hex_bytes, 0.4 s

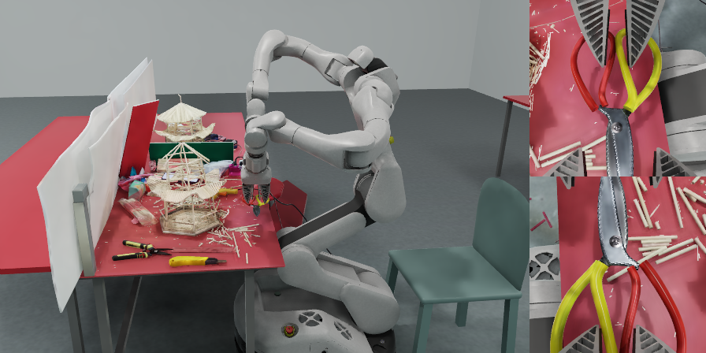R -34 730 1781, 0 94 -34, -100 0 0, 23. L -30 691 1658, -1 88 47, 100 0 2, 51. Camera 822, 0 34 94, 100 0 0

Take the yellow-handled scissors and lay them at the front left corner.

7F77FF7FF800800800FFF8027FDA187FC7FF800960
